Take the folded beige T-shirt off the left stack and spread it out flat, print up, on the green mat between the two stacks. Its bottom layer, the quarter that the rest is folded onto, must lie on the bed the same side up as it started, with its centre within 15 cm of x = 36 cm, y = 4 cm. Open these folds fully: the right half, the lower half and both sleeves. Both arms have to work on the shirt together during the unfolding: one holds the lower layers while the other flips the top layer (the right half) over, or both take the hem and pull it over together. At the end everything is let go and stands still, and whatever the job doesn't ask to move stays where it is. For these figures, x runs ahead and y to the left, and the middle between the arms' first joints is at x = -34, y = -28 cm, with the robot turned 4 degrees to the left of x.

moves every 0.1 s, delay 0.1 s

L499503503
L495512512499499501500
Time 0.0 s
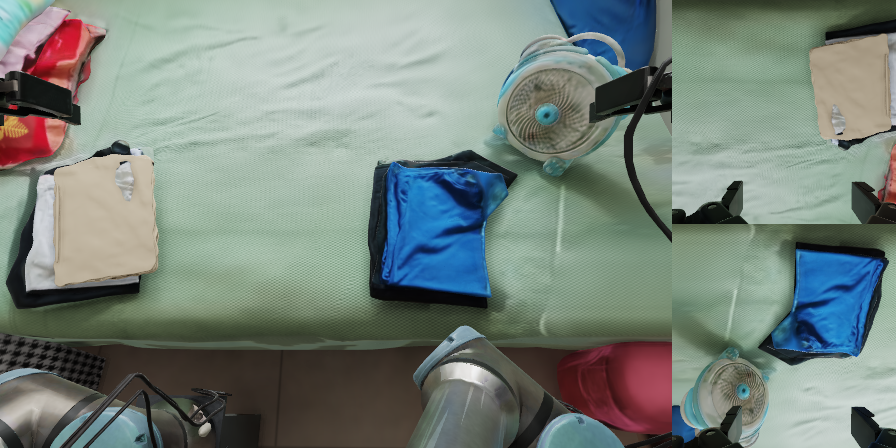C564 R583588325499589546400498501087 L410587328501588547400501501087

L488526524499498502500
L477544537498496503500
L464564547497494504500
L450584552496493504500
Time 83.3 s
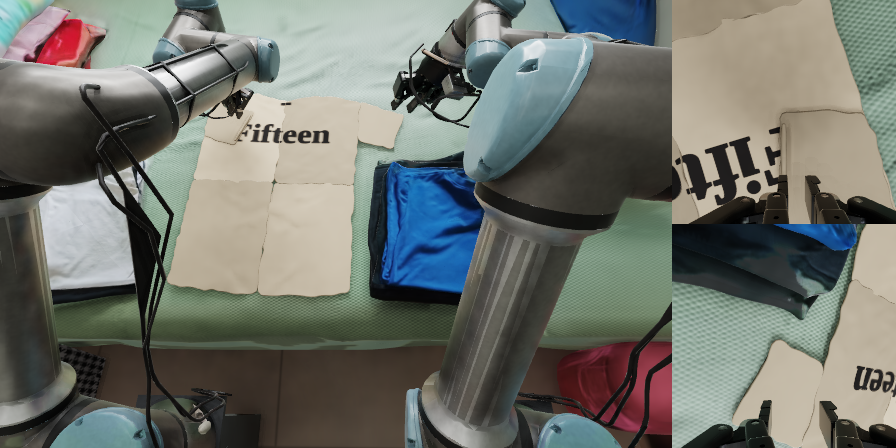C564 R535675413454589506413456480042 L430690423499600501406498535017

L505522493501498500500
L504520495
L502518497
L501515498
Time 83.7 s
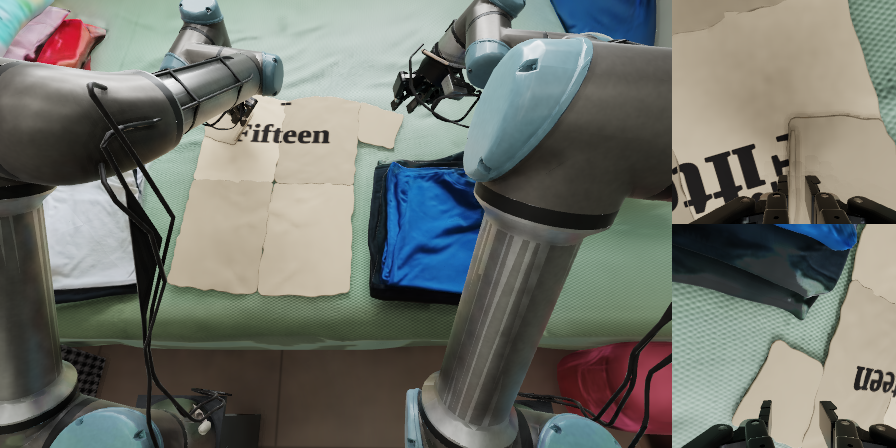C564 R535676413454589506413456480042 L431695421499600502406498534017

L500512499
L500510499
L500508499
L500506499
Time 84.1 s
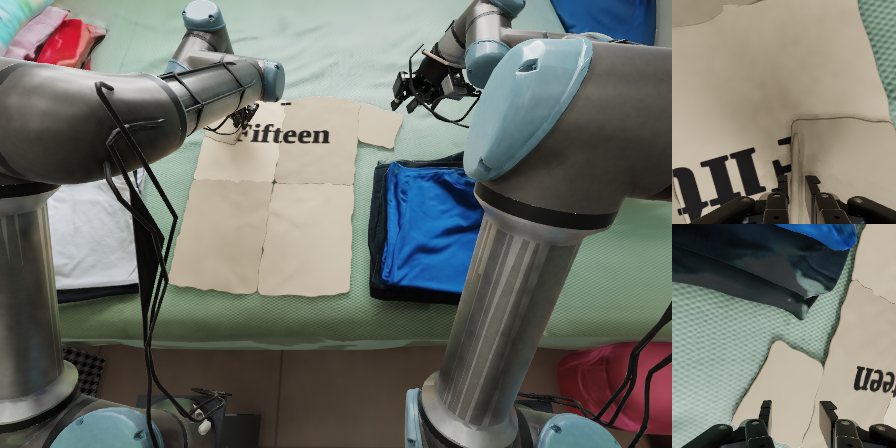C564 R535676413454589506413456480042 L431698421499600502406498534017

L500504500
L500503500
L500502500500500500482
L500501500500500500482
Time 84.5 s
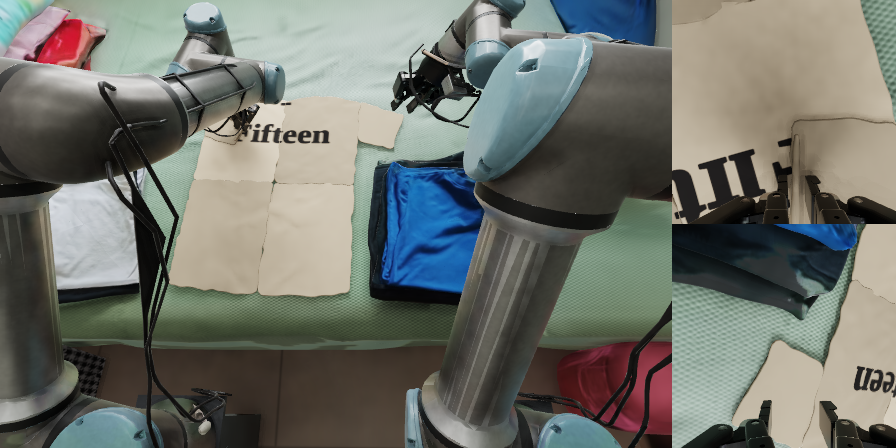C564 R535676413454589506413456480042 L431699421499600502406498534017

L500500500500500500482
hold
L500500500500500500493
L500500500500500500493
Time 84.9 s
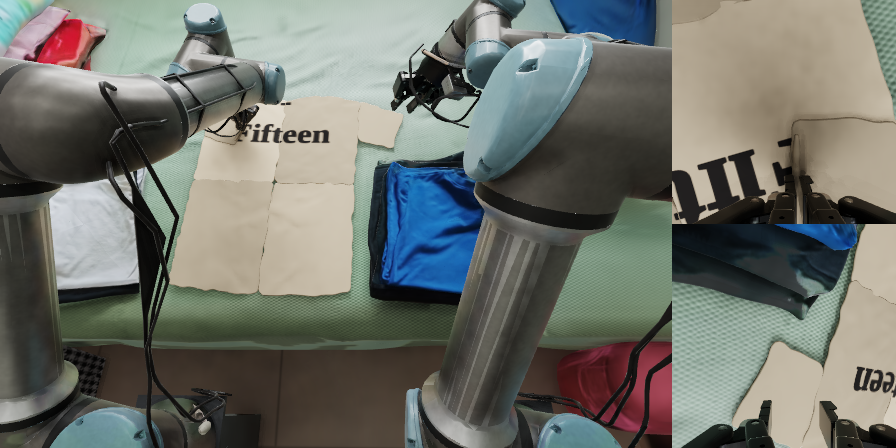C564 R535676413454589506413456480042 L431699421499600502406498534006

L500500500500500500493
hold
hold
hold
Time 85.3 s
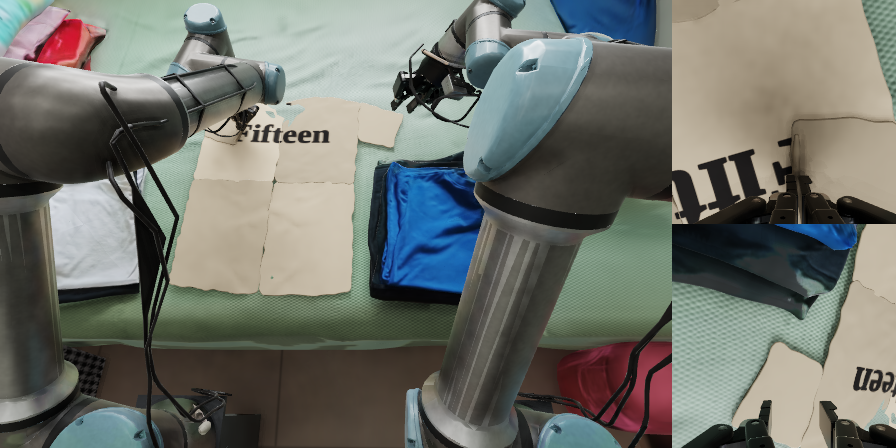C564 R535676413454589506413456480042 L431699421499600502406498534004

hold
L500494500500500494496
L499488499499501487496
L498483499499501481497
L497478499498501477500
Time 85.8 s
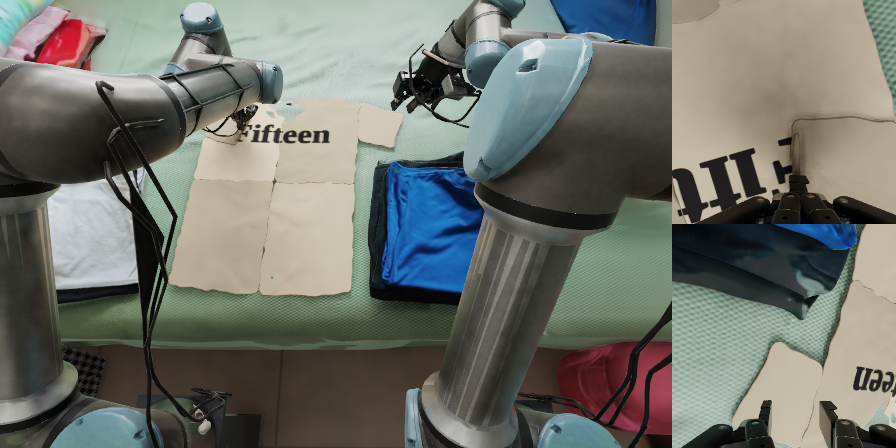C564 R535676413454589506413456480042 L432699420503600502406502534000

L496473501499501475500
L495472501499500474500
L493472502499500474500
L492472502499500474500
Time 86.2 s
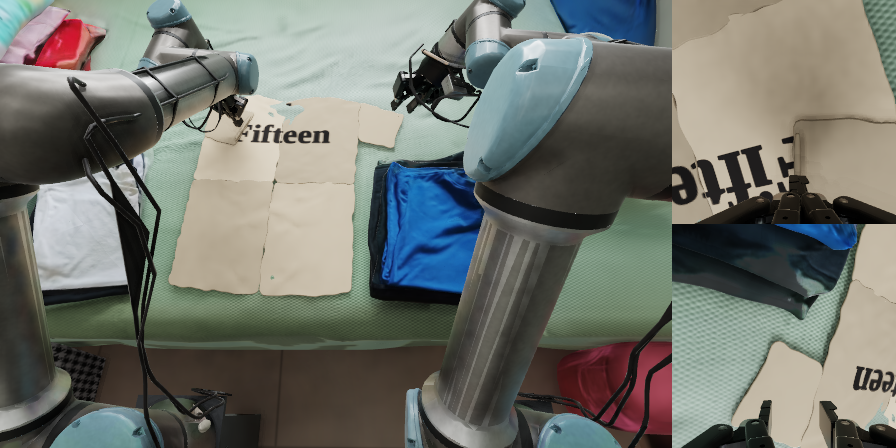C564 R535676413454589506413456480042 L431694420522597500408521534000

L491475502499500475500
L491478501499500477500
L493485501499500483500
L495490501499500489500
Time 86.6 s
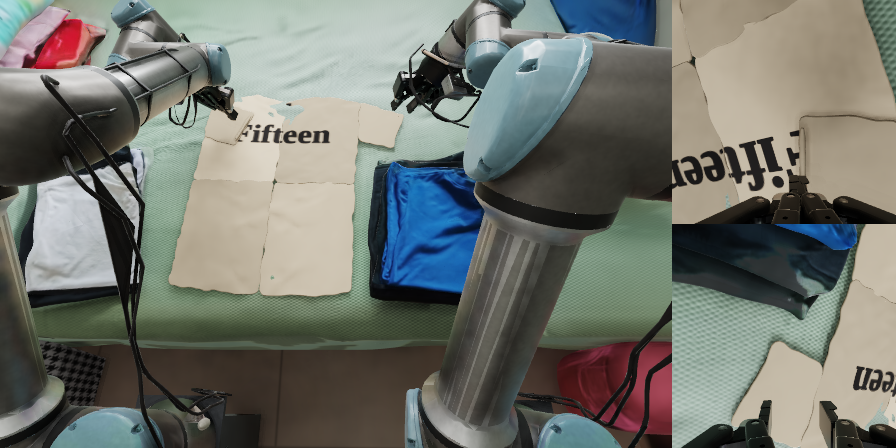C564 R535676413454589506413456480042 L429688420542591499415540534000

L497494501500500494500
L498496501
L498498501
L499498500
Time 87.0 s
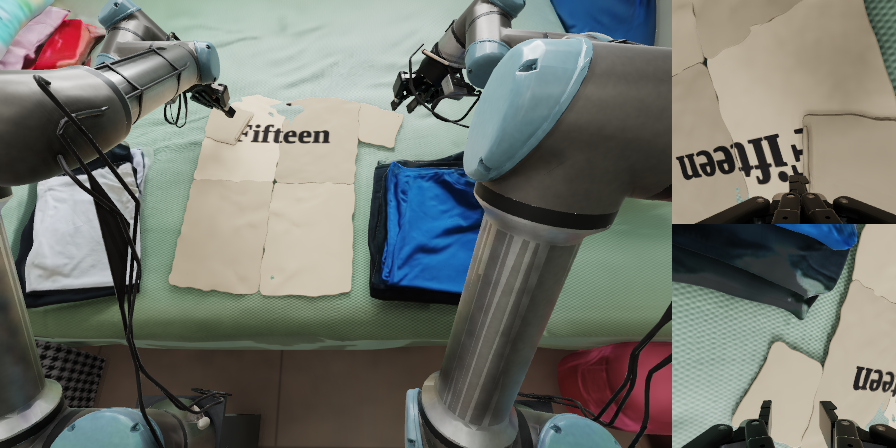C564 R535676413454589506413456480042 L428686420548588499418546534000

L499499500
hold
hold
L500500501500500506520
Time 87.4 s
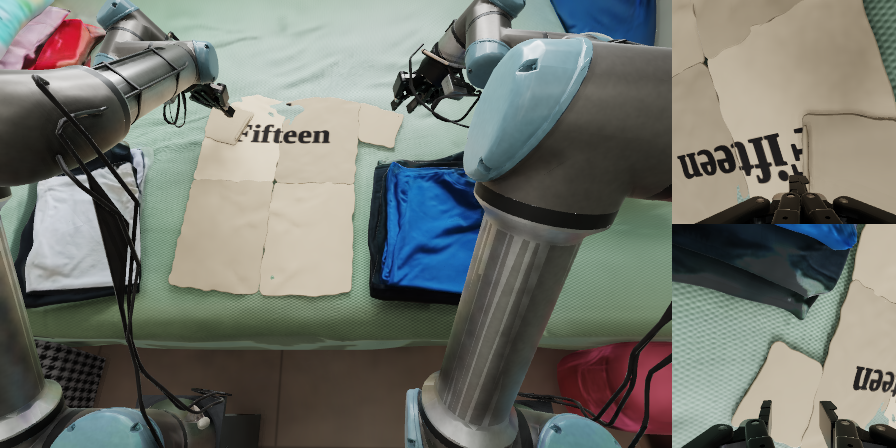C564 R535676413454589506413456480042 L428686420549587499418546534000

L501500502501500512520
L501500503501500516520
L502498502501500515519
L502498503501500515505
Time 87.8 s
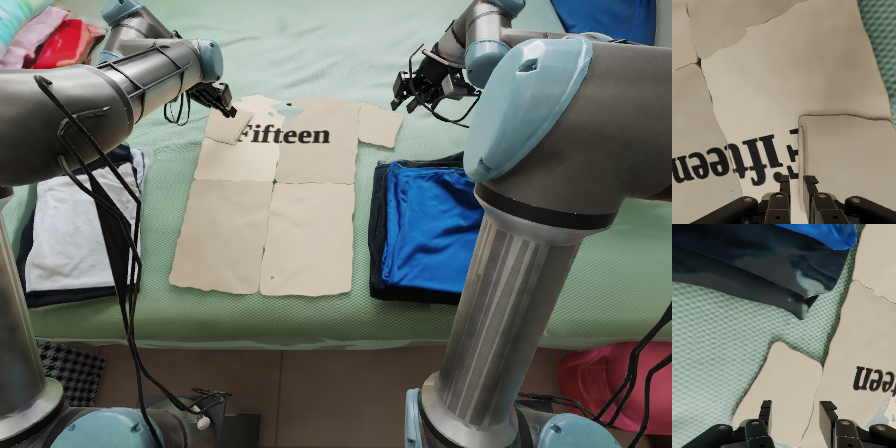C564 R535676413454589506413456480042 L428687421542591499415540534017

L502498503501500516500
L502498503502500517500
L502499502502500517500
L502499502502500517500
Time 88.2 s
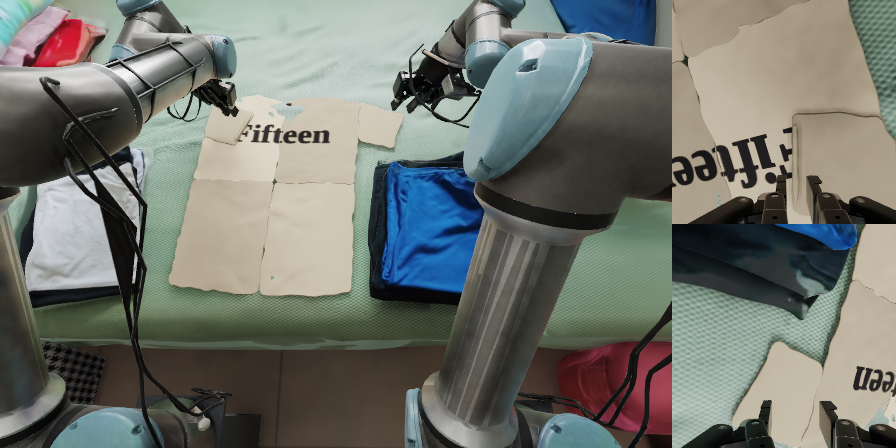C564 R535676413454589506413456480042 L428686421530595500410528534020

L503498503502499518500
L503498503502499519500
L503498503501499517500
L502498503501500517500
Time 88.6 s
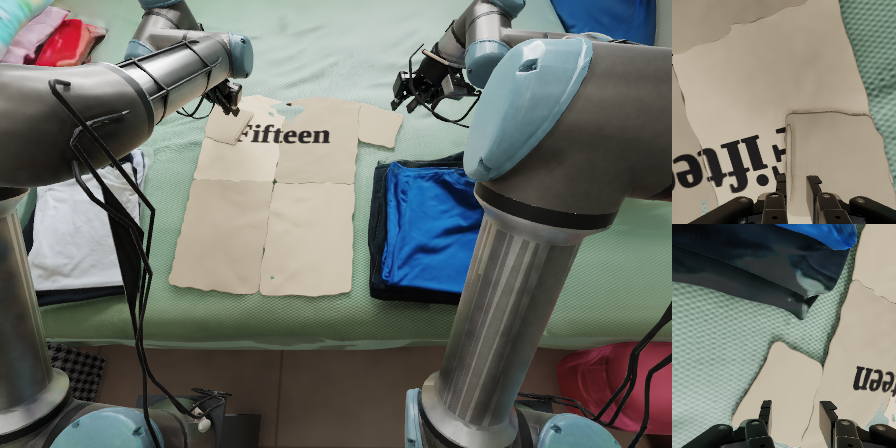C564 R535676413454589506413456480042 L428686422515599501407514534020

L502498502501500517500
L502497503501500513500
L502497502501500509500
L502497502501500506500
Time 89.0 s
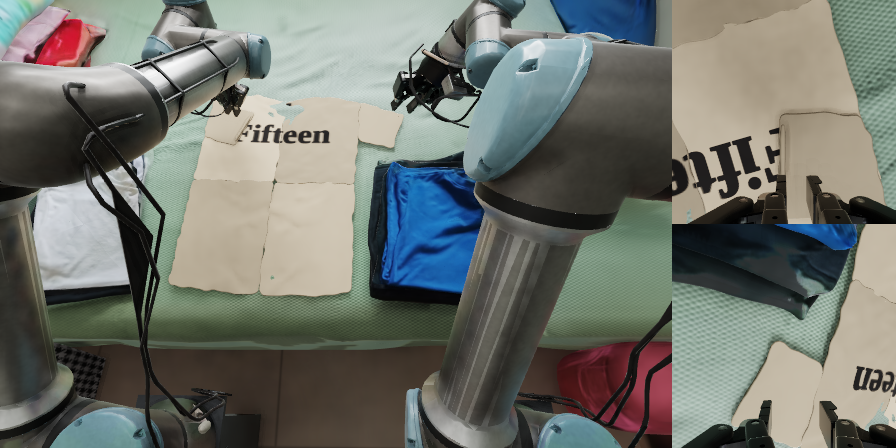C564 R535676413454589506413456480042 L429687422502600501406502534020

L501498501501500503500
L501498501
L501498501
L501498500
